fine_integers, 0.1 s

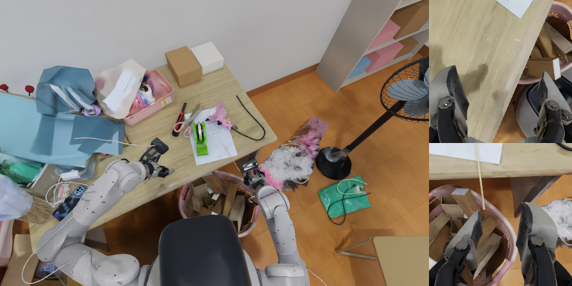R 451 -181 838, 78 28 -56, 40 -91 11, 38. L 432 188 926, 49 -42 -76, -60 -80 5, 83. Camera 48 -29 1874, 47 1 -89, 3 -100 0
45149,-18062,83797,-26095,-6288,-14271,3751,43179,18838,92632,25916,-8413,9235,8281

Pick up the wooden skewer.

43257,-16531,82286,-26295,-7277,-13512,2525,40220,15395,88864,25721,-9164,8491,6626
